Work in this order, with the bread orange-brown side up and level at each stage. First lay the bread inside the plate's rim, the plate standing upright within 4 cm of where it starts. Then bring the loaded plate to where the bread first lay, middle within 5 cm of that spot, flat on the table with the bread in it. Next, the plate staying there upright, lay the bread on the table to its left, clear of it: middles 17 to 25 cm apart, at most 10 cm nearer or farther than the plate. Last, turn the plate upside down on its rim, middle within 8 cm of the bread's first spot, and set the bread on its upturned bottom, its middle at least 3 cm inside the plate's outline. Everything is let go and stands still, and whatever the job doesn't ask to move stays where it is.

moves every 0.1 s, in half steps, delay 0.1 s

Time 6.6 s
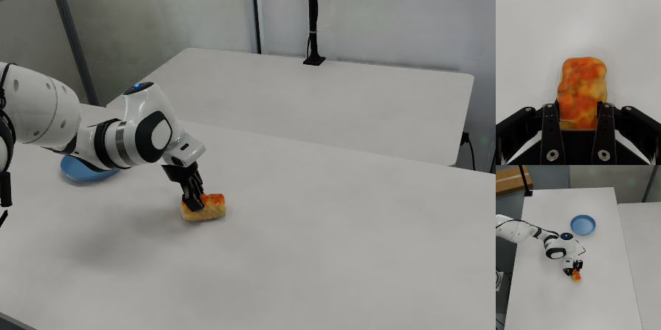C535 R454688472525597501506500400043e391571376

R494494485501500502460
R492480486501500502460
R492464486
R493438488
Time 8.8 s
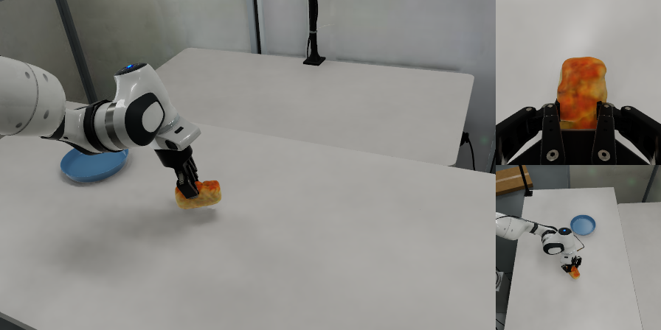C535 R451676472524597502513499401042e388567371

R451480543502466499490
R445482550502460499490
R458488541502468499490
R452492549504466498490
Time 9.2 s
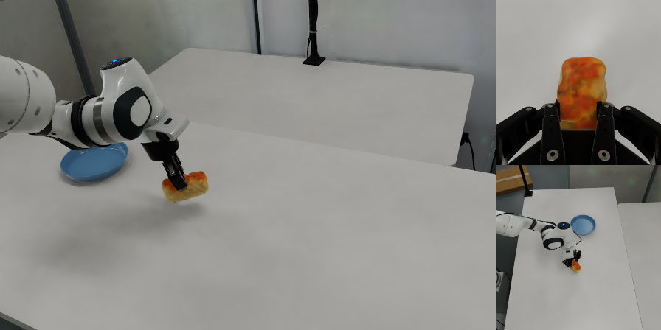C535 R442673478523597506532498405042e387566370

R446496555504460498490
R458498548504468500490
R451500556504464500490
R448500563506460499490
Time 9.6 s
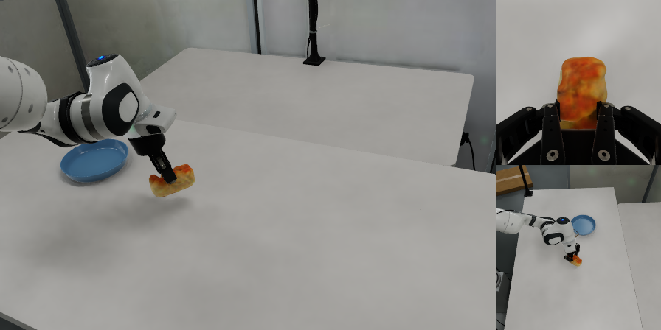C535 R435672482521597509546498411042e385566371

R460502556506468499490
R454506562506464499490
R449508569504458500490
R461510562504468500490
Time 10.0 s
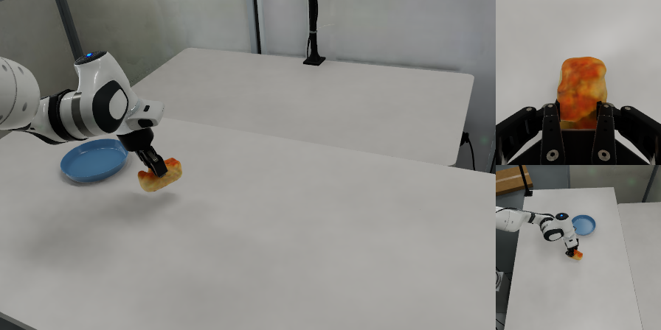C535 R426671488518597513563498422042e384566372

R453512569506464499490
R447512574506460499490
R459512563506468499490
R453510569504464500490
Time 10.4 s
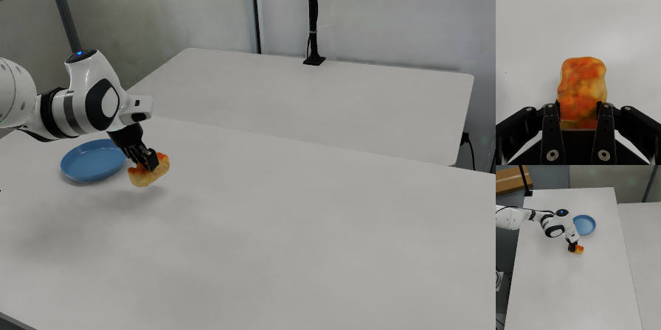C535 R417671495515597516577499436042e384568374

R447510574504460500490
R460510565504468500490
R453512569504464500490
R446512573504460500490
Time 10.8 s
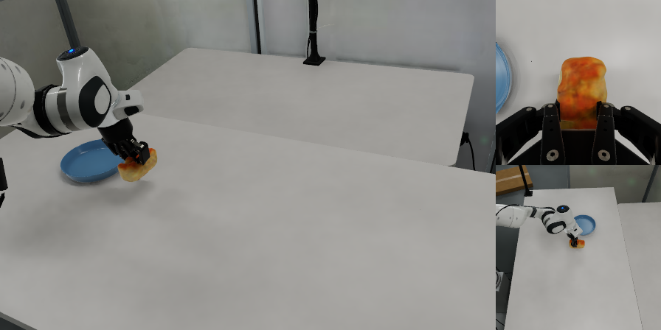C535 R410671500512597519586499450042e384569377

R458512564505468502490
R451512568505466502490
R446512573504460500490
R458512561504468500490
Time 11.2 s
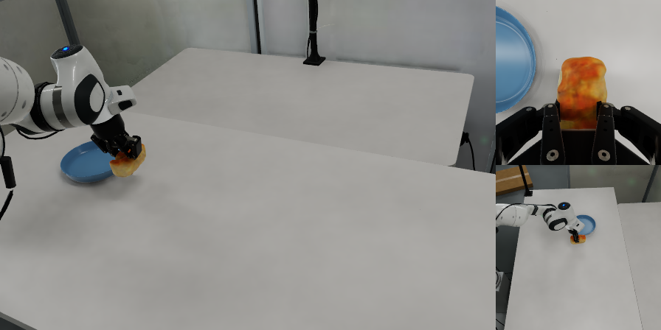C535 R402671507508597521594499467042e384572380

R450512566504466500490
R444512569503460501490
R456512561503468501490
R449512564501466502490
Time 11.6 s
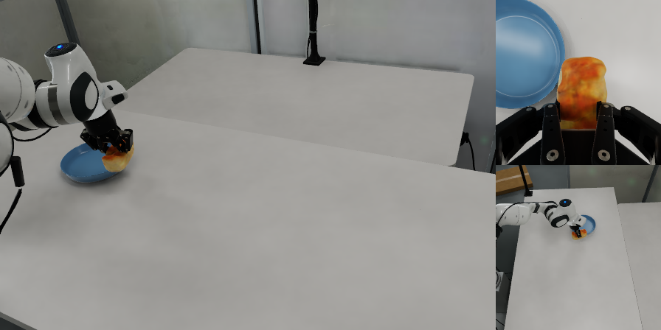C535 R393670514504597524599500486042e384574384

R443512567500462500490
R456512558500470500490
R448512563501466502490
R443514567500460500490
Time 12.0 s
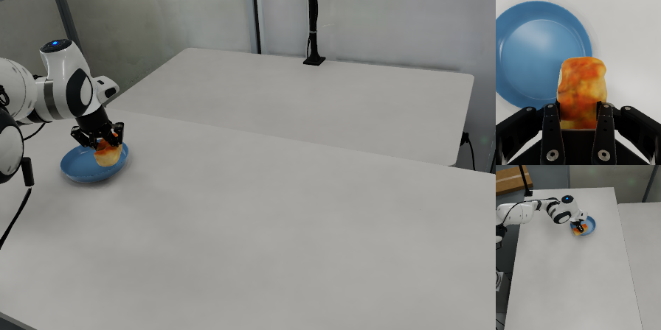C535 R384670521499597524600500506042e384579389

R456514558500468500490
R450516564500466500490
R443516567500462500490
R455516559500470500490
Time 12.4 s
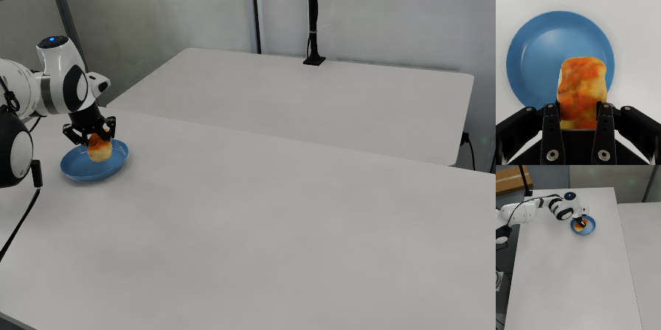C535 R377670526495597523597500522042e384583393

R457532560500470500490
R463546557502472499490
R468550554502474499490
R480558543502484499490
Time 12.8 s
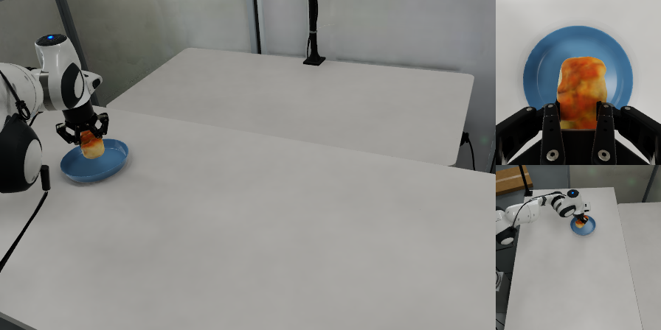C535 R370673531490597522593501537042e383589399

R493558533501492497490
R502554524
R505546522
R507536521
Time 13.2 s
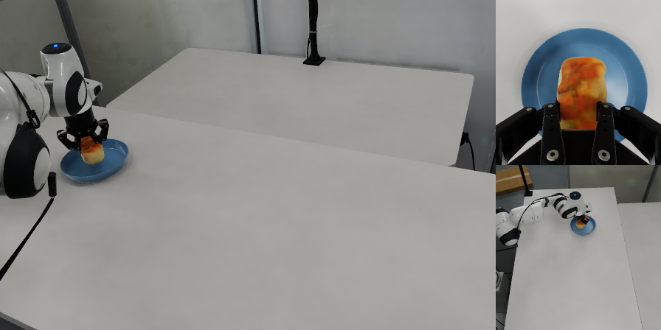C535 R368679533488597520591503541042e383594402

R505534522504500495490
R505532522506500494490
R505534522506500494490
R505536522506500494490
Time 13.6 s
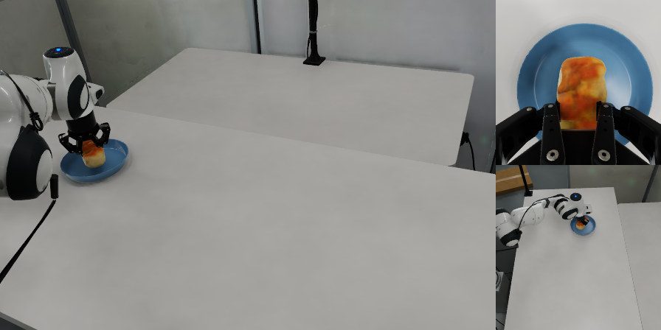C535 R368681533488597519591503541042e383595402

R505534522506500494490
R505530522506500494540
R505524522506500494540
R506520524508502493540
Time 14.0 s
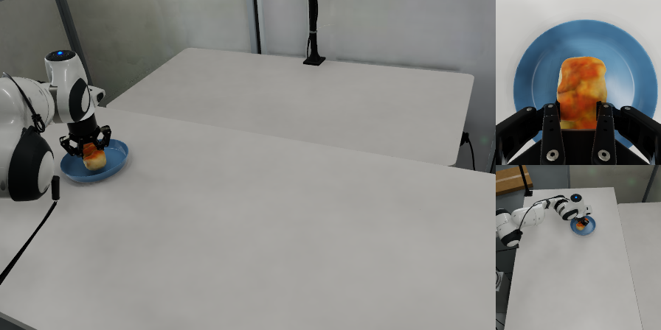C535 R368683533488597519591504541051e384596403

R506518524508502493537
R506518524508502493524
R505518518504502495512
R505514513
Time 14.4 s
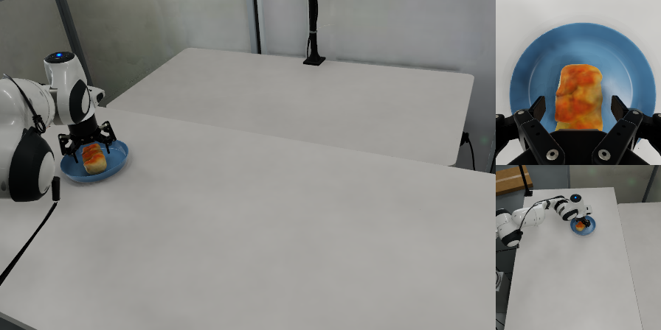C535 R368685535489597521591501542088e383597404

R503508510
R503500505
hold
R502496499
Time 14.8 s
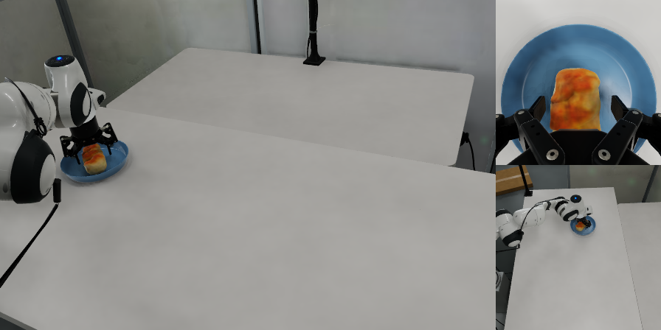C535 R369686536490597522591500541088e383598404

hold
R500500496
R500500496
R500500496
R500500496
R500500496
R500500496
R500500496
R500500496
R500500496
R500500496
R500500496
R500500496
R500500496
R500500496
R497458495
R497414495
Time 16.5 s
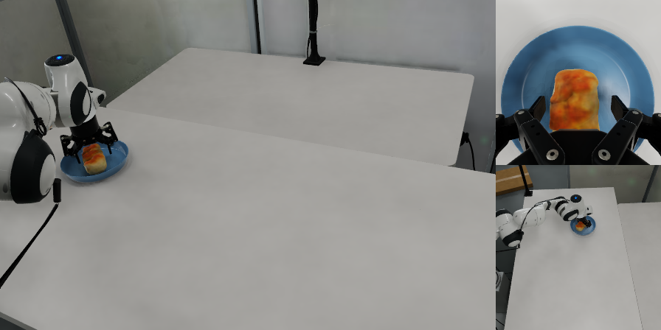C535 R369685536490597522591500540088e382597404

R474402485499500489489
R448406476498502480489
R440434473499502478490
R430466468498504471487
